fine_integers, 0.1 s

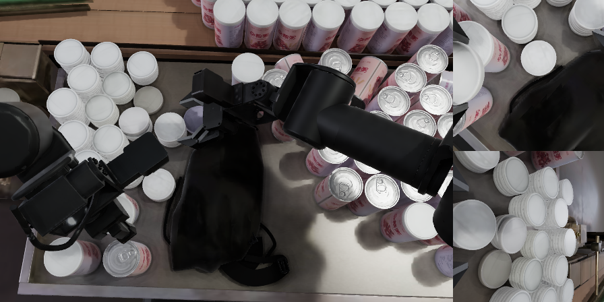R 449 103 55, -1 81 -59, 100 2 0, 76. L 243 195 142, 1 0 -100, -75 -66 0, 64. Camera 164 3 794, 29 1 -96, 4 -100 0
44880,10279,5550,-16398,-16640,-8358,7635,24280,19530,14194,-28629,12911,-112,6378

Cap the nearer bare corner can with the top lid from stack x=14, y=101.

44899,10253,5534,-16397,-16623,-8358,7736,18687,19000,14090,-28873,12457,32,2999
